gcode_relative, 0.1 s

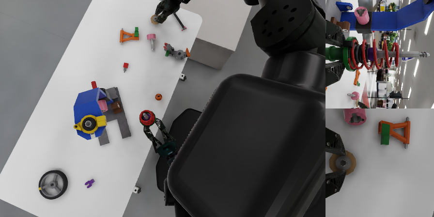R 427 -561 35, 49 17 -86, 38 -92 4, 30. L 254 -56 111, 82 -57 1, -57 -82 2, 26. Camera 161 16 958, 7 -16 -98, -93 -38 0

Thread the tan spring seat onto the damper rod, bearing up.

T1 G91 G1 X-0.9 Y0.5 Z3.1 A0.4 B-0.2 C-3.3 S45.3
T2 G91 G1 X0.0 Y0.0 Z0.0 A0.0 B0.0 C0.0 S0.0
